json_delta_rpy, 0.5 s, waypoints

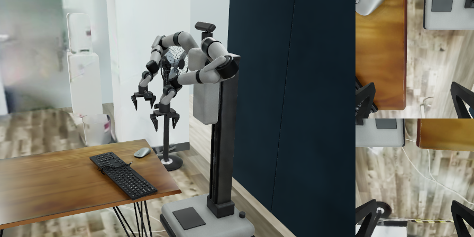R 343 -179 185, -1 0 -100, 100 0 -1, 89. L 343 174 185, -1 -1 -100, -100 0 1, 89. Base. Camera 906 1682 822, -36 -87 -34, -92 39 0

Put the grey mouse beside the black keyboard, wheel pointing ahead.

{"base": {"forward": 24.7, "left": -6.8, "turn_left": 0.0}}
